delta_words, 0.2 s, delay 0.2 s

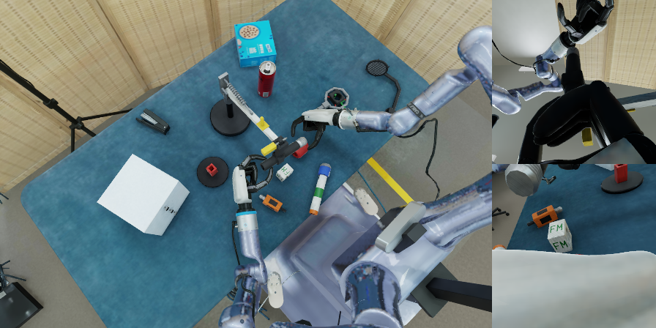R 188 852 345, -62 43 -66, -60 29 75, 68, tips -28 83 127, -43 136 141, -31 76 72, -48 78 65, -63 79 55. L 65 758 235, 79 -33 52, -58 -9 81, 27, tips 9 95 114, 31 116 139, 29 79 84, 44 75 72, 59 76 62. Camera 920, 0 96 30, 100 0 0

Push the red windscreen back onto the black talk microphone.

R right 4 down 8 away 6 tipaway 4 ccw 6 tipright 3 open 8t500500500i500500500 L right 0 tipaway 0 close 27t500500501i500499500m500500500
